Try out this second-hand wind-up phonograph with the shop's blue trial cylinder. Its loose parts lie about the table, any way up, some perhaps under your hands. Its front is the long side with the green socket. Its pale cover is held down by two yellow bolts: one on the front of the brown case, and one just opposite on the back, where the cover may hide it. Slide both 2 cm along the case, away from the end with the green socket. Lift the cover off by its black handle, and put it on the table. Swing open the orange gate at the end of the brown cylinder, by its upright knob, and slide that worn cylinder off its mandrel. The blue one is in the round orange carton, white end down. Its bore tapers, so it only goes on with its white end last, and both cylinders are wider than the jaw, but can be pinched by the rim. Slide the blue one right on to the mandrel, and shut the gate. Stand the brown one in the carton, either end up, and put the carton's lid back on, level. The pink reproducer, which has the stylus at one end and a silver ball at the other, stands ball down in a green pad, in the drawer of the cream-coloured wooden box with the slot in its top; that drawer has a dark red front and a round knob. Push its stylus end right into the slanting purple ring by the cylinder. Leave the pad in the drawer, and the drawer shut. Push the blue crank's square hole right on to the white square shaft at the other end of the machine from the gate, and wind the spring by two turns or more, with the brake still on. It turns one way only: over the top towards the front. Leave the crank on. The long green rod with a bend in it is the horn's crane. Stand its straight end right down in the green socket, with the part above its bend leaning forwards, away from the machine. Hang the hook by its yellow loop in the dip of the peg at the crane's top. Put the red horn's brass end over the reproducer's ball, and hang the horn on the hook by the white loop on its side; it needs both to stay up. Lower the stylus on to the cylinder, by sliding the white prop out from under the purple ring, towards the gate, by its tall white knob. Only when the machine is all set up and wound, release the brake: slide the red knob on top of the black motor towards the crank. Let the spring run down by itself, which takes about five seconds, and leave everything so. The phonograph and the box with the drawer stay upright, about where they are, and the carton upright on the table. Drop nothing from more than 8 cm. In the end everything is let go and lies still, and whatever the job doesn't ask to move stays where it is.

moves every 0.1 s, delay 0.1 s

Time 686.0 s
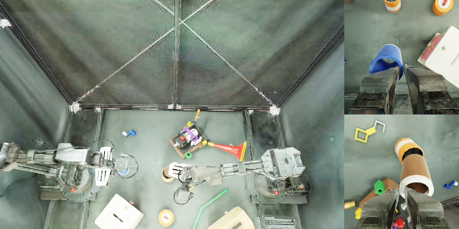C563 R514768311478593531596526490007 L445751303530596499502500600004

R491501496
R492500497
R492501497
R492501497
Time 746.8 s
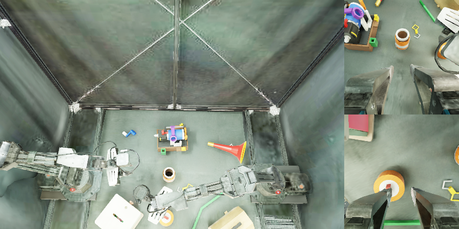C563 R494787270501600501455501411030 L462753307564576508486502599025

R498500498
hold
R499499504
R499497506
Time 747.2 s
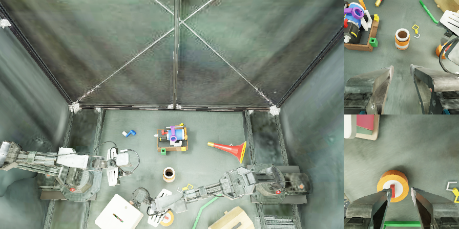C563 R494788268500600501457501410030 L462753307564576508486502599025

R500497506
R500497507
R500497507
R500497506
R500497505
R500497504
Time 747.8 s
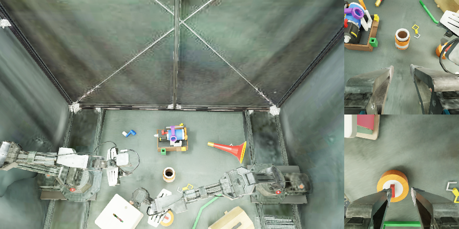C563 R494788268500600501457501410030 L462753307564576508486502599025

R499497503
R500497501
R500497501
R500498500
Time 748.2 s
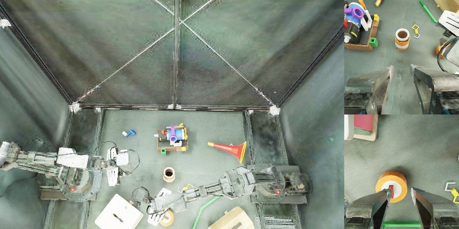C563 R494788269500600501457501410030 L462753307564576508486502599025

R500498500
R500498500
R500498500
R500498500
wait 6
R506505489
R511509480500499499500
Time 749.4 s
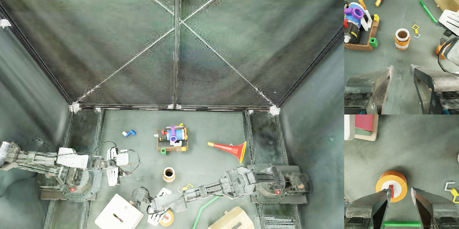C563 R494788269500600501457501410030 L462753307564576508486502599025

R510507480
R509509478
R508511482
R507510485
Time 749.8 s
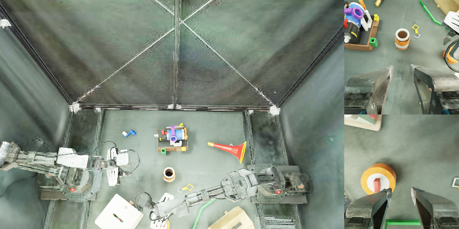C563 R497791264501600501458501409030 L462753307564576508486502599025

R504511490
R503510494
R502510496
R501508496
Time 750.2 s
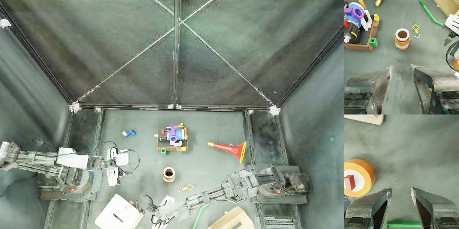C563 R498794262500600501458501409030 L462753307564576508486502599025

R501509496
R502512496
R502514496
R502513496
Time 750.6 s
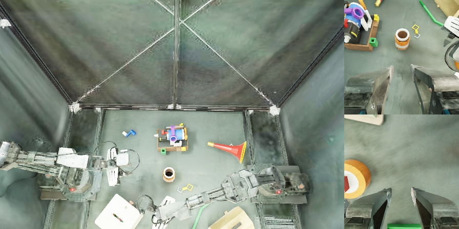C563 R498795262499600500458500409030 L462753307564576508486502599025

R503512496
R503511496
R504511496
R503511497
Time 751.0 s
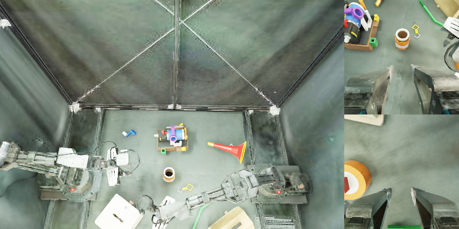C563 R497796262499600500458500409030 L462753307564576508486502599025

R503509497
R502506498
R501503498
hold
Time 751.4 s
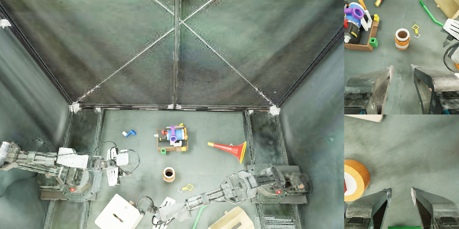C563 R498798261500600501458501409030 L462753307564576508486502599025

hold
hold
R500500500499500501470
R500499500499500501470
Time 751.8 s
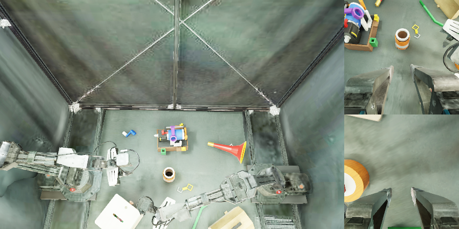C563 R498799261501600501458501409023 L462753307564576508486502599025

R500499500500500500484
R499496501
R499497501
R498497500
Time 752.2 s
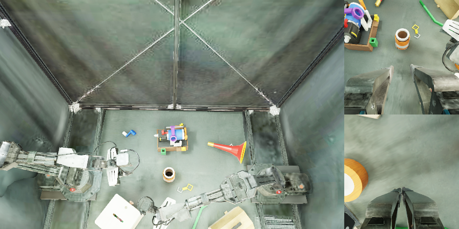C563 R499799261502600501458501409000 L462753307564576508486502599025

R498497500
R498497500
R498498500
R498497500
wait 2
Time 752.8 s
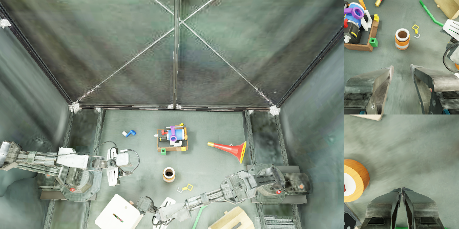C563 R498799261501600500458501409000 L462753307564576508486502599025

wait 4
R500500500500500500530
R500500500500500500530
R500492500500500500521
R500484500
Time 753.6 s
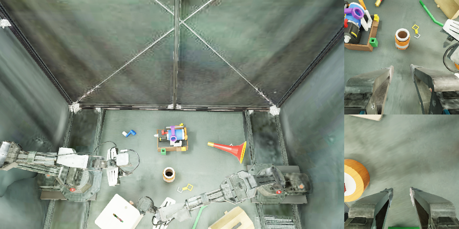C563 R498799261501600500458501409028 L462753307564576508486502599025

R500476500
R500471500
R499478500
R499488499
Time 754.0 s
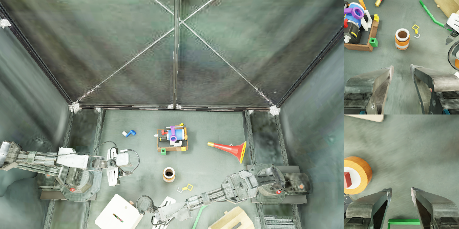C563 R499792261502600501458501409030 L462753307564576508486502599025

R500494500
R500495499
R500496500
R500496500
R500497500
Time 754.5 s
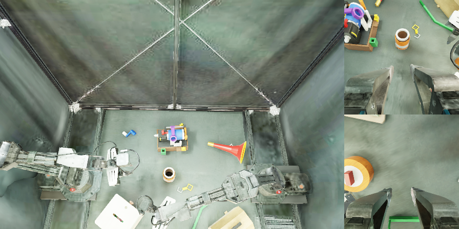C563 R498791261501600501458501409030 L462753307564576508486502599025

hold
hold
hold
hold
